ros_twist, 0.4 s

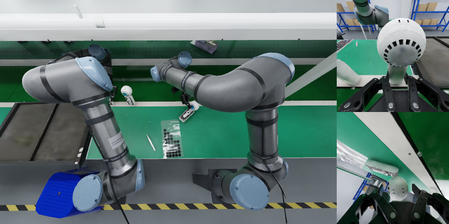R 458 -168 58, -71 -46 -54, 68 -67 -32, 87. L 508 413 50, -83 0 -56, 0 100 0, 45. Camera 70 3 748, 44 0 -90, 0 -100 0

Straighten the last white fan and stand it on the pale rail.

right_twist: {linear: {x: -0.004, y: -0.002, z: -0.004}, angular: {x: 0.00, y: 0.00, z: 0.00}}
right_gripper: {position: 0.034}
left_twist: {linear: {x: 0.001, y: 0.003, z: 0.001}, angular: {x: 0.00, y: 0.00, z: 0.01}}
left_gripper: {position: 0.084}
